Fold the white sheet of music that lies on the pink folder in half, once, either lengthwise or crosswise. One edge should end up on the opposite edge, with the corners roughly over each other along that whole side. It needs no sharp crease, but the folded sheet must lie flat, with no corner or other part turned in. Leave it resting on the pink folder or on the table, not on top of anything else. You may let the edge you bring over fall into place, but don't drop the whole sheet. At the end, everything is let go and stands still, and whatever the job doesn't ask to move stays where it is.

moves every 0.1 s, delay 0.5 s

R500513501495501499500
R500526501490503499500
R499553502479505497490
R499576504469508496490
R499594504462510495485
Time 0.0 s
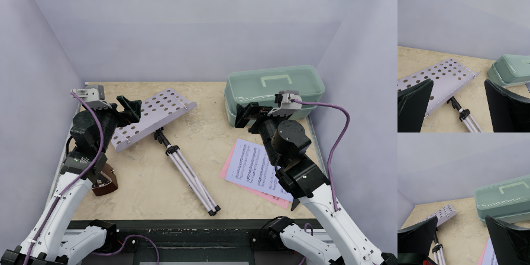C559 R538641354483503599595528515088 L441654368516509598594468487088

R500600502459511494492
R502597499460512495487
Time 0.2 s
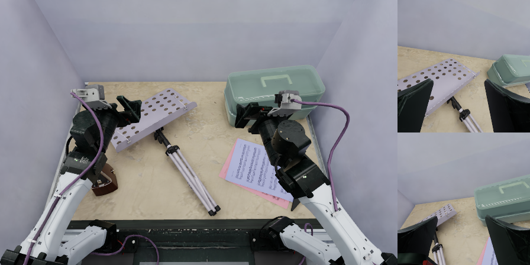C559 R538642354483505598595528515088 L441654368516509598594468487088

R504592497461513495492
R504588497463513496487
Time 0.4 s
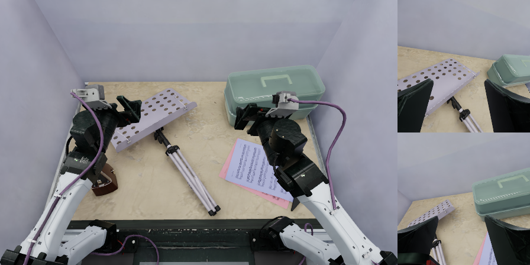C559 R537651355486516598596528509079 L441654368516509598594468487088

R505584498463514497492
R503580500464514498487
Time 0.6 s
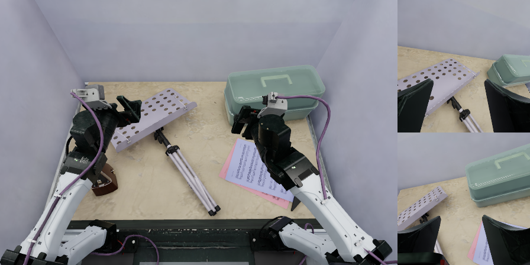C559 R536667357490537592597525500072 L441654368516509598594468487088

R501577501465513498492
R499565501474510500490
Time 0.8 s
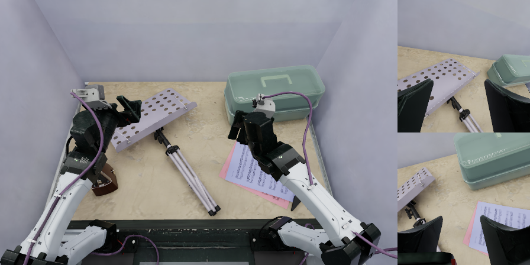C559 R535682356496556582598519491064 L441654368516509598594468487088

R498555500482508501494
R498535501492505502494
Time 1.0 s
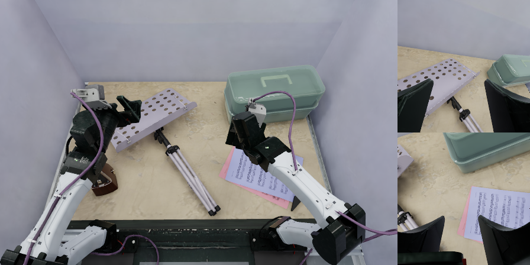C559 R536698356504572569598512482057 L441654368516509598594468487088

R498523503498504502500
R500515503500503502500
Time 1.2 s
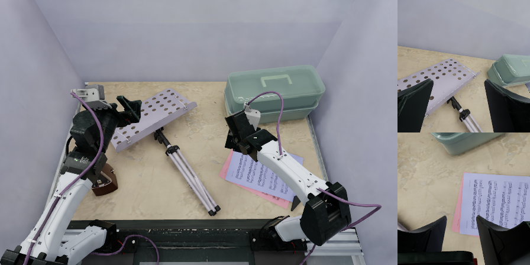C559 R537709356509582557597506475053 L441654368516509598594468487088

R501509503
R502504503
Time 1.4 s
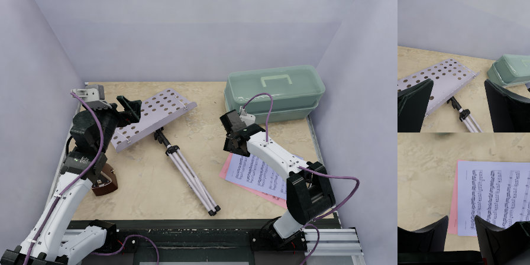C559 R537721356513589543596500471047 L441654368516509598594468487088

R502503503
R503503501
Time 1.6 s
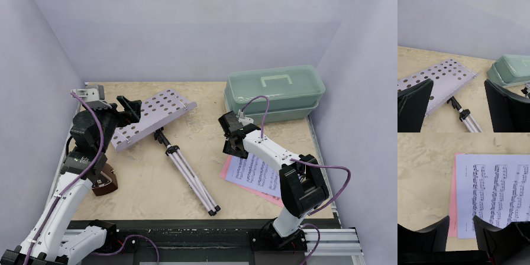C559 R536727356513591539595499469043 L441654368516509598594468487088

R504503501
R504503501
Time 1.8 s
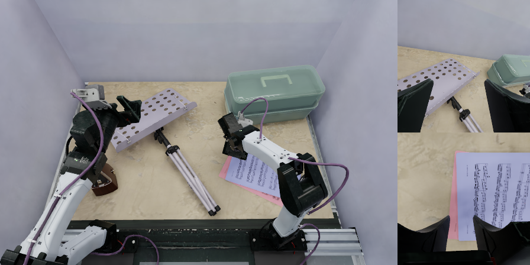C559 R536728356513591539595500469043 L441654368516509598594468487088

R504503500
R504503500
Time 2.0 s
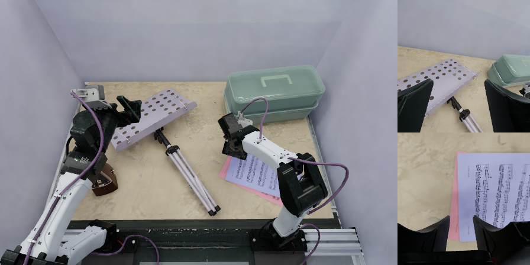C559 R535728356512591539595501469043 L441654368516509598594468487088

R504503500
R504503500
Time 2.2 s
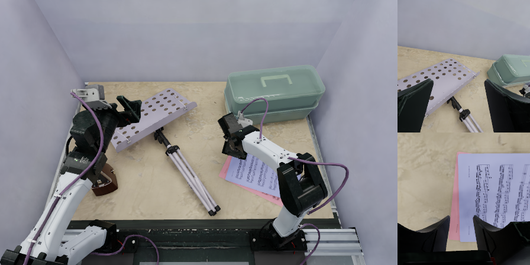C559 R535728356512591539595501468043 L441654368516509598594468487088

R504503500
R503503500
R502503500
R501502499
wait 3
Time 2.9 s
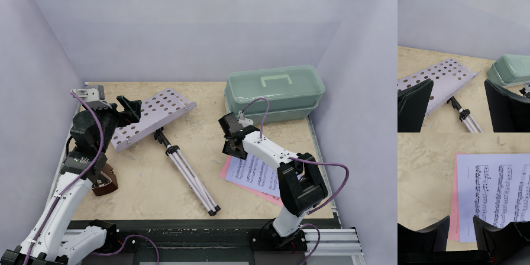C559 R536728356512591539595501468043 L441654368516509598594468487088

R500507501
R499512502
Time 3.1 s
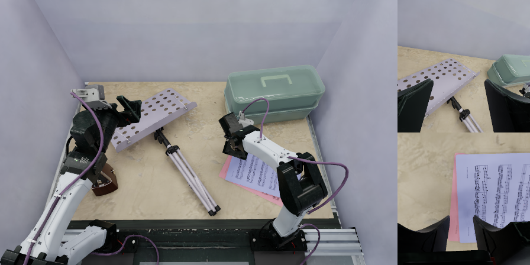C559 R536729356513591539594501467043 L441654368516509598594468487088

R498521503
R497525503
R497523504
R497519505
R496513506
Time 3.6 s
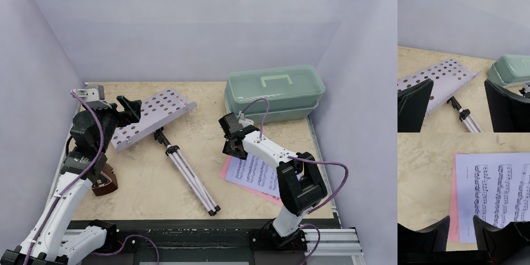C559 R536730356513591538594501467043 L441654368516509598594468487088

R496510506503499501500
R497507505
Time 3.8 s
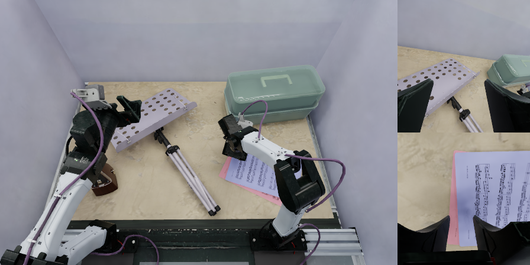C559 R536733356514592537594500467043 L441654368516509598594468487088

R497507505
R497506505
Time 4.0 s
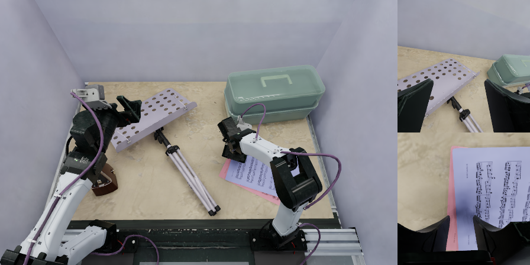C559 R536737356514592536594499467043 L441654368516509598594468487088

R497506505
R497506505
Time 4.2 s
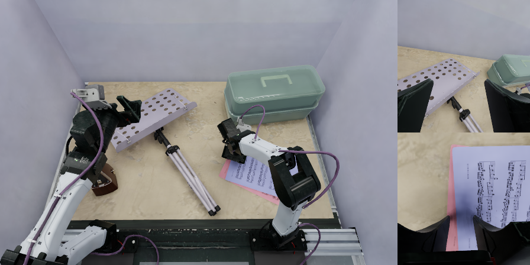C559 R536739356514592537594499467043 L441654368516509598594468487088

R497506505
R497506505
R497506505
R497506505
R497506505
R497506505
R497506505
R497507505
R497504505502499500460
R497502505502499500460
R496503504502499501471
R501504498499499498493
R500490498
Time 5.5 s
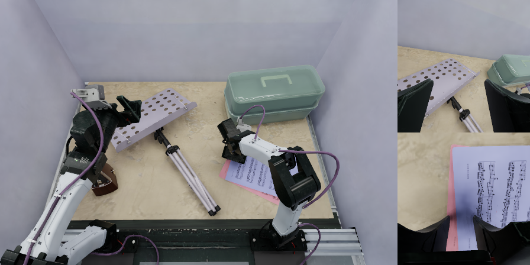C559 R536739356514592537594499467043 L441654368516509598594468487088

R498477497500499499500
R477466505500499499508
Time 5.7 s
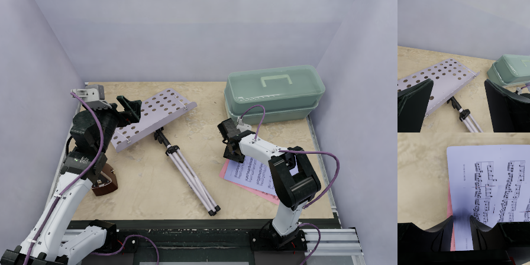C559 R536738357513591538594500466020 L441654368516509598594468487088

R455455514501499500500
R460440516503499503500
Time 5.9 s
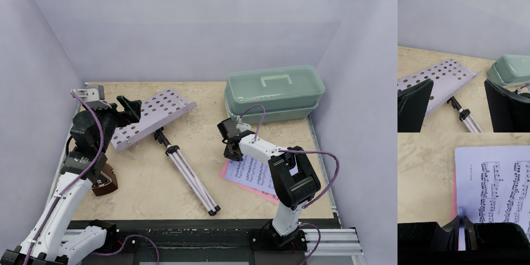C559 R535738358512591539594502466008 L441654368516509598594468487088

R478440505503499503500
R521443485500501503500
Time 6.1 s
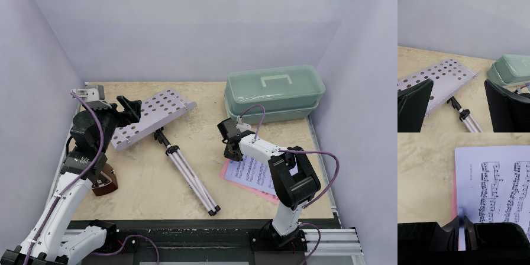C559 R535738357512591539594501466008 L441654368516509598594468487088

R545438477500501505500
R557433477504501509500
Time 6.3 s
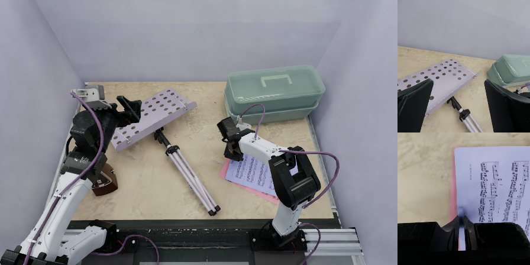C559 R534735358513592537594501466009 L441654368516509598594468487088

R562441473505498510500
R552463471502495508500
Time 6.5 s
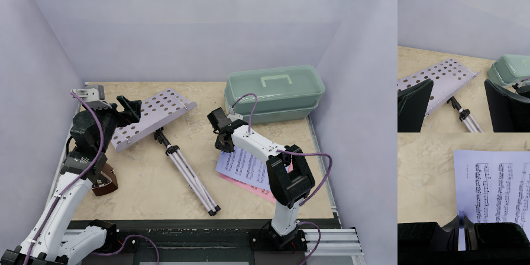C559 R524726363508591542595506468009 L441654368516509598594468487088

R539480474500493506500
R518492482499491504500
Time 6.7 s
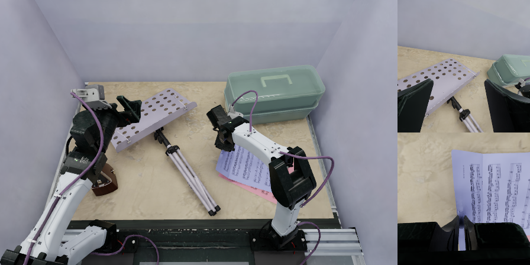C559 R526721361508591540594506467009 L441654368516509598594468487088

R505496488499491502500
R497495492500492501500
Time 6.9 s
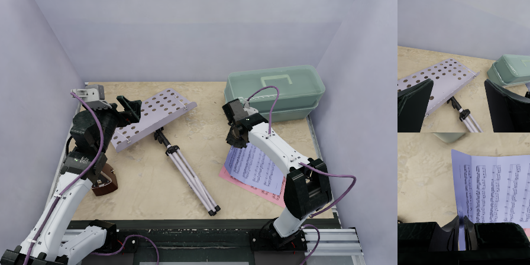C559 R539707359504589545591515462009 L441654368516509598594468487088

R497494495501493500500
R498493495501495500500
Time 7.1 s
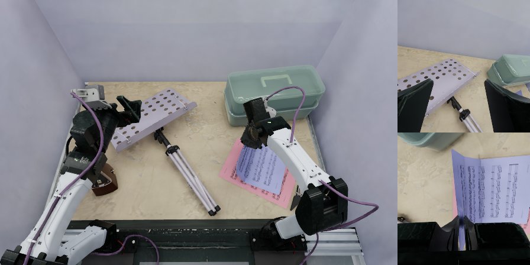C559 R548703355501589546590519461009 L441654368516509598594468487088

R499493496501495500500
R499493496501496499500
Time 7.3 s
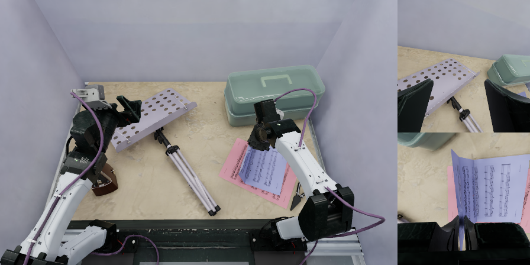C559 R550703354499590545590520462009 L441654368516509598594468487088

R499493496501496499500
R499493496501496499500
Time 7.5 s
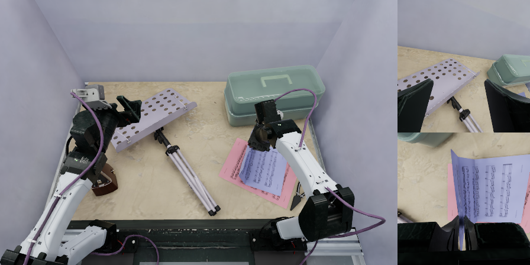C559 R549704353498590544591520464009 L441654368516509598594468487088

R499493497502496499500
R499493497502496499500
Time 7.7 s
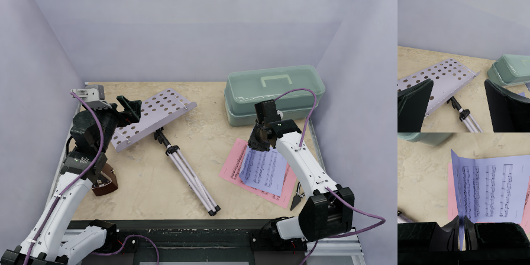C559 R549704353497590544591520464009 L441654368516509598594468487088

R499493497502496499500
R499493497502496499500
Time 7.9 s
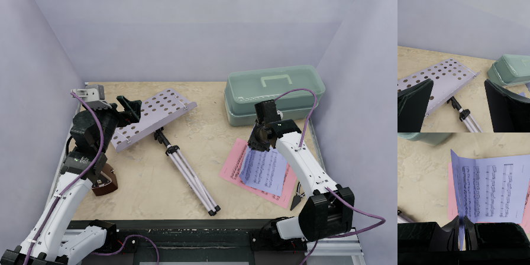C559 R549704353497590543591520464009 L441654368516509598594468487088

R499493497502496499500
R509491494502496501509
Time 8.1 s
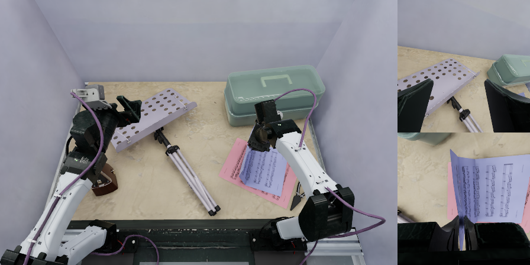C559 R549704353497590543591520464009 L441654368516509598594468487088

R519489491503497503500
R536491486504498506500
R548495482504499508500
R551504480504497509500
R548510482504495509500
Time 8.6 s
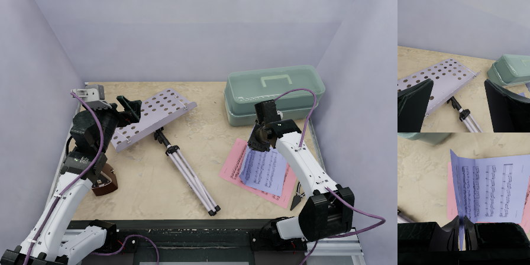C559 R549704353497590543592520466009 L441654368516509598594468487088

R542518484505492509500
R539522487506491509500
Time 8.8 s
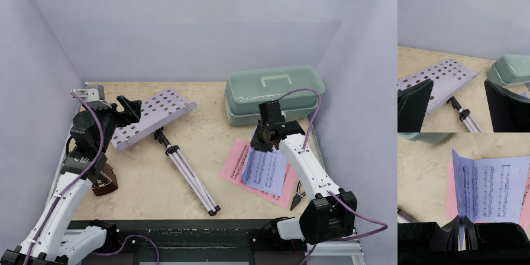C559 R554702351495589545591523465009 L441654368516509598594468487088

R535529491508491509500
R533533494509490508500
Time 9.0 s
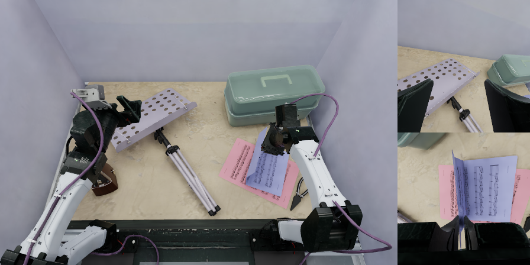C559 R562702349495589546589525462009 L441654368516509598594468487088

R524534499509490506500
R519534502508491505500
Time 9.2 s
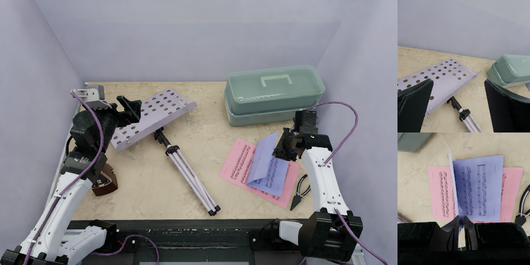C559 R574705344491589545586529459009 L441654368516509598594468487088

R511527506508492503500
R509521508508493502500
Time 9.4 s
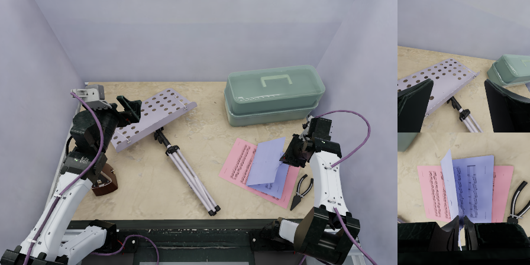C559 R581710340488588546585533459009 L441654368516509598594468487088

R505511509507494501500
R502505509506495501500
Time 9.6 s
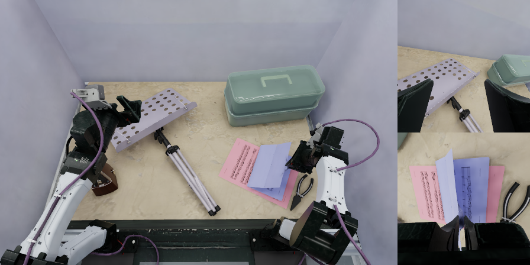C559 R585715338485587547584536460009 L441654368516509598594468487088

R500501508505497501500
R499500506504497502500
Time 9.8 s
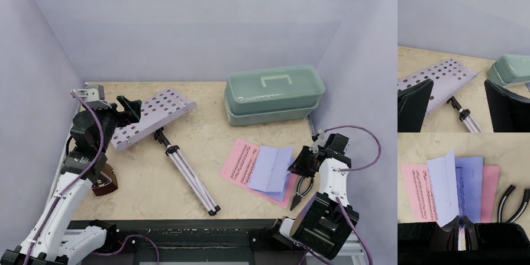C559 R588721336482586547584539462009 L441654368516509598594468487088

R498501505503498502500
R498500504503498503500
